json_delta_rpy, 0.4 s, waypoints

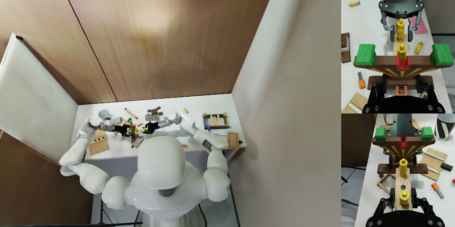R 453 143 137, 0 86 -50, 100 -1 -1, 29. L 456 241 125, -1 -86 -52, -100 1 1, 48. Camera -136 -29 1298, 52 -2 -85, -7 -100 -3

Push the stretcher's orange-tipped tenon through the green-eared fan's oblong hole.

{"right": {"position": {"x": 1.4, "y": -33.9, "z": 18.4}, "rotation": {"roll": -0.4, "pitch": 0.1, "yaw": -0.2}, "grip": 0.43}, "left": {"position": {"x": 0.3, "y": 1.0, "z": -0.7}, "rotation": {"roll": 0.3, "pitch": -0.1, "yaw": -0.1}, "grip": 0.06}}
